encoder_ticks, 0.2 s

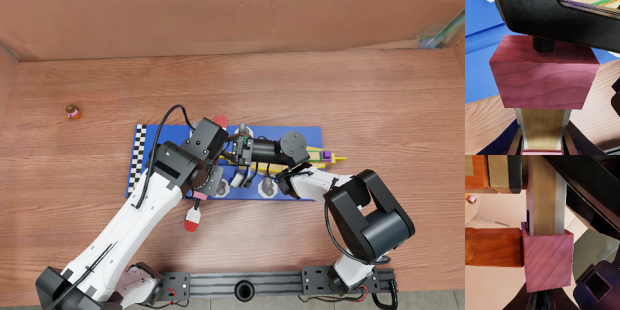R joints 27 106 43 73 -55 -112, 314 69 237, 12 99 10, -52 -2 85, 9. L joints -33 83 77 -72 -3 -13, 243 94 203, 21 -7 -98, -35 -93 -1, 31. Camera 32 32 909, 36 -1 -93, -4 -100 0
2361,3256,2539,2881,1419,775,9,1672,2992,2918,1233,2016,1902,31

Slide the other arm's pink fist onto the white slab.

2397,3264,2514,2865,1366,761,0,1678,2990,2951,1271,1997,1907,17
